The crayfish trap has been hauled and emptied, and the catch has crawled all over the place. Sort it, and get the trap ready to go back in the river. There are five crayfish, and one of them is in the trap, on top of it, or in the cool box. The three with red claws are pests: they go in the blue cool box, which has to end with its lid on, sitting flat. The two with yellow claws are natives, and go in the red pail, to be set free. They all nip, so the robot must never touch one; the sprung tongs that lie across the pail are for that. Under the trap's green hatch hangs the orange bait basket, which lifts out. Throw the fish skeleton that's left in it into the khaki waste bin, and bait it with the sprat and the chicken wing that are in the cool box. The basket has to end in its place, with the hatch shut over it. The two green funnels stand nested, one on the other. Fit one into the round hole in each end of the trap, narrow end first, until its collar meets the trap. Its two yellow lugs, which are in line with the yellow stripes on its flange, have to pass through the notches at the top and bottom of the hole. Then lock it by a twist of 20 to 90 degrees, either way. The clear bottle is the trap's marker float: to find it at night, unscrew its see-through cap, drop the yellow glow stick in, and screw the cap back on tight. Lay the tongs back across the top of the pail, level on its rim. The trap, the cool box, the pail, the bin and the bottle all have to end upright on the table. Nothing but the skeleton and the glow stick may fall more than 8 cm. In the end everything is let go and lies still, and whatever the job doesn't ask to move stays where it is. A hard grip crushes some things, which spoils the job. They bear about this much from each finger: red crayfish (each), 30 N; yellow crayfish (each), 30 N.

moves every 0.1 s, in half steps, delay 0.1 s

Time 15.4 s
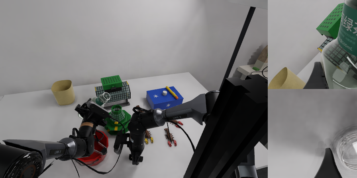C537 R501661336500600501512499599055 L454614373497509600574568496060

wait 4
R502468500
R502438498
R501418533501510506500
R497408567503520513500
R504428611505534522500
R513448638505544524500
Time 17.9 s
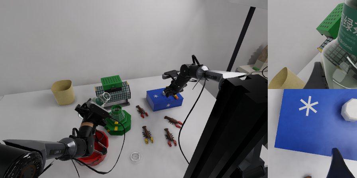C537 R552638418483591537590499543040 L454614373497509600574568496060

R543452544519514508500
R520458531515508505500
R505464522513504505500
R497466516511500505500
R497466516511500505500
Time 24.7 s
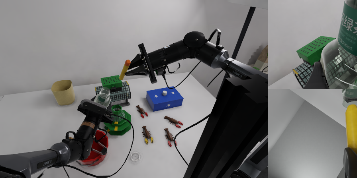C537 R488566356407537491530554421014 L464606368516502599591538485060

R439508468467500511500
R465498484480502508500
R482492498490504506500
R490488506497504505500
R494490507
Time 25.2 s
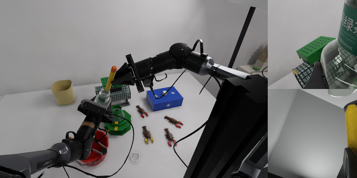C537 R479569350406530482530541414014 L464606368516502599591538485060

R496490509
R496490509
R497490505
R497492503
R498492502
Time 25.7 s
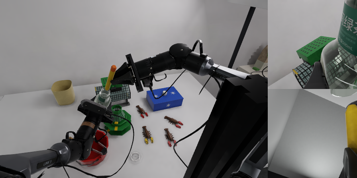C537 R478569350406529483528540413014 L464606368516502599591538485060

R498492502
R500494500
hold
hold
hold
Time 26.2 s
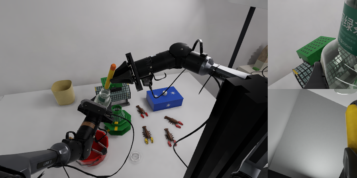C537 R478568351406529484527541413014 L464606368516502599591538485060

R497512505
R494522511
R488534516
R485546519
R485552521
R485554519
R488550518
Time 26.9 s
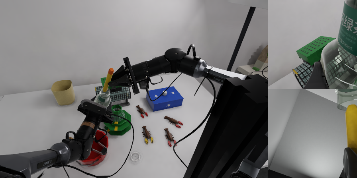C537 R475573353405528483527541413014 L464606368516502599591538485060

R488548518
R494534511
R499520506
R502512502500500498524
R502508502500500498524
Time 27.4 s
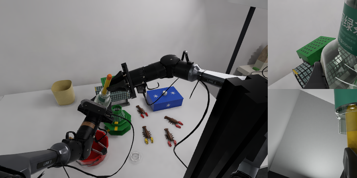C537 R473579356405528484527541413019 L464606368516502599591538485060

R502508500500500498515
R502508502
R502508500
R502508500
R502506500
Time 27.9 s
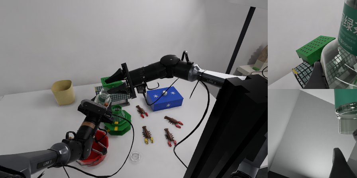C537 R473580356405528484527541413037 L464606368516502599591538484060

hold
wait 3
R528490504 L485488503498502502490
R556480506 L472478508494504501490
R569492493511488496500 L463478510493504503490
R568504470522476493500 L466484507493502505490
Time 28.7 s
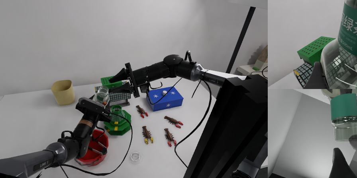C537 R478580358405529486526540412037 L462604369518503598591538482060

R539556445536460487512 L479494503493500503490
R513602431544448485512 L487498501
R503628421550440486513 L491500502
R500640416550434486507 L493500503
R508632418550432486507 L493498503
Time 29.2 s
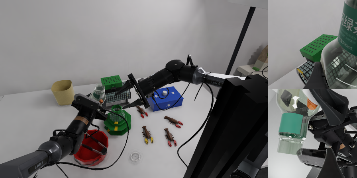C537 R484596349415543470551557436053 L460603369519507598590538480060

R513622421550432486500 L491498502
R522606429551434485500 L494498501
R526598436551436483500
R532590450551436481500
R534584458551436481500
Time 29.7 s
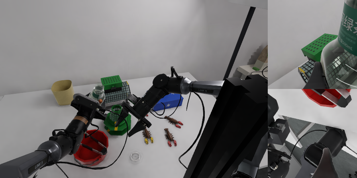C537 R487619336437564456575564487059 L459602370518507598591538481060

R534578469551436483500
R532570476551434485500
R530562486550432486500
R530558492550432486500
R529550500550432486500
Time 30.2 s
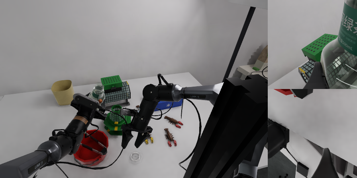C537 R494635331466585460576550542059 L459602370518507598591538481060

R526546504548432488500
R520540511548432488500
R517536516546432488500
R512530519544432487500
R509524523541434489500
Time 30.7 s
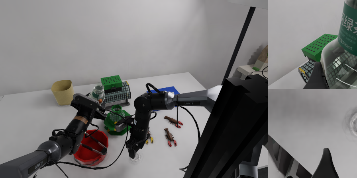C537 R500644332489597478549524584059 L459602370518507598591538481060

R503516521537444492500
R500510518530454492500
R495504515524466495500
R493502513517474496500
R492498508511484498500
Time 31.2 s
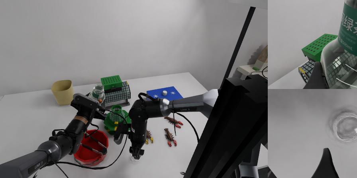C537 R502648336500600497518503598059 L459602370518507598591538481060

R493498505506490501500
R493496503504496501500
R493496503
R494496501
R494496501
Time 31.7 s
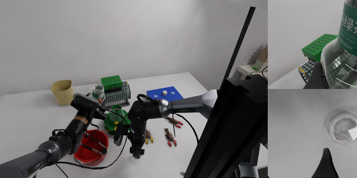C537 R502648336501600499513501599059 L459602370518507598591538481060

R494496501
R496498501
hold
hold
hold
